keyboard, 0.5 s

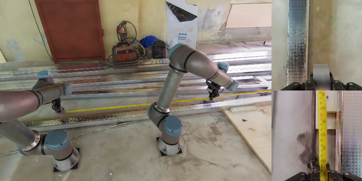R 622 918 1058, -2 100 0, 15 1 -99, 13. L -562 883 886, 3 100 0, -17 0 99, 28. Camera 1003, 0 62 78, 100 0 0

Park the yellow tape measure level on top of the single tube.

R> d1 r11 l1 x13 L> r1 l1 x28
